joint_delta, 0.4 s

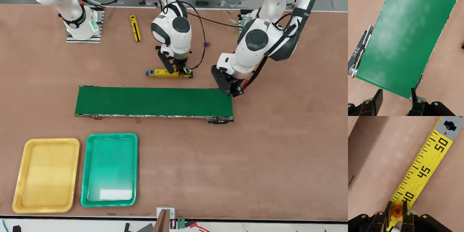R joints 79 35 -17 -107 15 140 114, 279 53 44, 0 1 -100, -86 -51 0, 21. L joints -46 2 17 -134 -1 136 37, 440 274 163, 0 0 -100, -91 -41 0, 49. Camera 865 19 1036, -32 1 -95, -1 100 1

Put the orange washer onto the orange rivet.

R500503500506500495501479 L500500500500500500500501
